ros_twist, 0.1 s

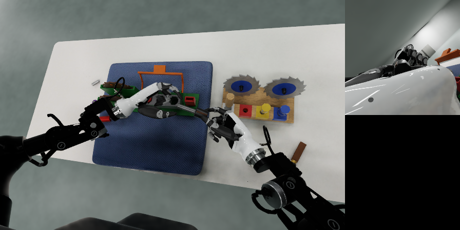R 365 -90 211, 40 84 38, 72 -3 -69, 24, tips -36 123 221, -31 164 205, -40 120 159, -60 125 150, -80 130 142. L 380 -20 222, -25 -97 7, 97 -24 10, 38, tips 36 116 225, 31 171 208, 41 123 159, 61 128 151, 82 135 145. Camera 228 -136 745, 22 23 -95, 14 -97 -20

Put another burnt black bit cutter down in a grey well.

right_twist: {linear: {x: 0.000, y: 0.000, z: 0.000}, angular: {x: 0.00, y: 0.00, z: 0.00}}
right_gripper: {position: 0.000}
right_thumb: {thumb_x: 0.000, thumb_y: 0.000, thumb_z: 0.000}
right_index: {index_x: 0.000, index_y: 0.000, index_z: 0.000}
right_middle: {middle_x: 0.000, middle_y: 0.000, middle_z: 0.000}
right_ring: {ring_x: 0.000, ring_y: 0.000, ring_z: 0.000}
right_little: {little_x: 0.000, little_y: 0.000, little_z: 0.000}
left_twist: {linear: {x: -0.008, y: -0.014, z: 0.004}, angular: {x: 0.00, y: 0.00, z: 0.00}}
left_gripper: {position: 0.035}
left_thumb: {thumb_x: 0.000, thumb_y: 0.000, thumb_z: 0.000}
left_index: {index_x: 0.000, index_y: 0.000, index_z: 0.000}
left_middle: {middle_x: 0.000, middle_y: 0.000, middle_z: 0.000}
left_ring: {ring_x: 0.000, ring_y: 0.000, ring_z: 0.000}
left_little: {little_x: 0.000, little_y: 0.000, little_z: 0.000}
